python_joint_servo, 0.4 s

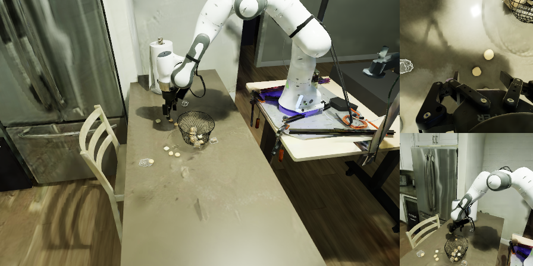R joints -10 49 -2 -101 2 149 14, 619 -133 43, -3 0 -100, 45 90 -1, 88. Camera 658 1011 823, -13 -77 -62, -99 17 0
arm.servo_j([-0.181, 0.862, -0.027, -1.768, 0.034, 2.603, 0.251])
arm.gripper.move(0.088)

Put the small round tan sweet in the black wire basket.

arm.servo_j([-0.183, 0.925, -0.028, -1.726, 0.048, 2.643, 0.273])
